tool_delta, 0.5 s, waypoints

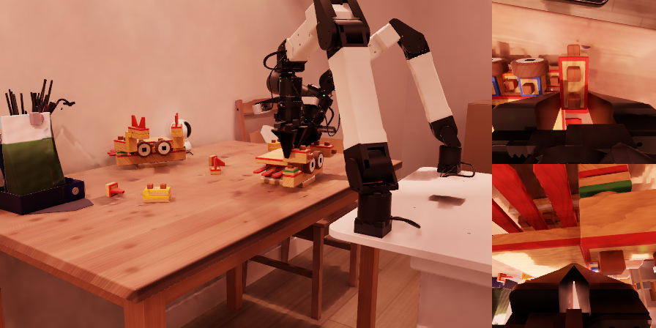R 149 243 1336, -43 70 -57, 79 -2 -61, 0. L 113 229 1208, 0 100 0, -48 0 -88, 31. Camera 334, 0 21 98, 100 0 0

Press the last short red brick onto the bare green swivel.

R514503505500506502500 L501500505500501501487
